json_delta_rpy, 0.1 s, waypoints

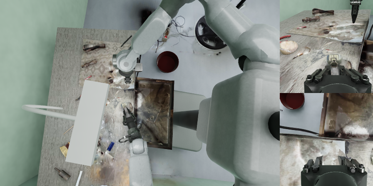R 466 -185 172, 5 2 -100, -22 98 1, 43. L 452 6 111, 47 -71 -52, -86 -51 -8, 19. Camera 349 35 1105, 3 -15 -99, -98 -18 0

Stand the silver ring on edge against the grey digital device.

{"right": {"position": {"x": -0.3, "y": 0.1, "z": -0.8}, "rotation": {"roll": 0.0, "pitch": 0.0, "yaw": -0.1}, "grip": 0.50}, "left": {"position": {"x": 0.1, "y": -2.7, "z": -0.4}, "rotation": {"roll": -0.2, "pitch": 0.1, "yaw": 0.4}, "grip": 0.14}}
